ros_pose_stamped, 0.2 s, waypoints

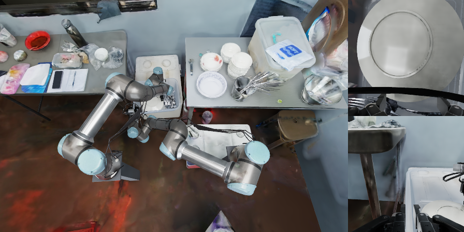R 524 316 -256, 92 7 -38, 8 -100 -1, 17. L 650 89 -373, -26 -2 -96, 96 13 -26, 87. Camera -142 7 1076, 38 -1 -92, -6 -100 -1
right_pose: {position: {x: 0.5241, y: 0.3158, z: -0.2565}, orientation: {x: -0.830, y: -0.031, z: -0.556, w: 0.024}}
right_gripper: {position: 0.0169}
left_pose: {position: {x: 0.6496, y: 0.0889, z: -0.3729}, orientation: {x: -0.654, y: -0.745, z: 0.095, w: 0.093}}
left_gripper: {position: 0.0868}

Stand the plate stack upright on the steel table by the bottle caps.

right_pose: {position: {x: 0.5241, y: 0.3158, z: -0.2564}, orientation: {x: -0.831, y: -0.031, z: -0.556, w: 0.023}}
right_gripper: {position: 0.0000}
left_pose: {position: {x: 0.6505, y: 0.0889, z: -0.3791}, orientation: {x: -0.654, y: -0.745, z: 0.094, w: 0.092}}
left_gripper: {position: 0.0876}
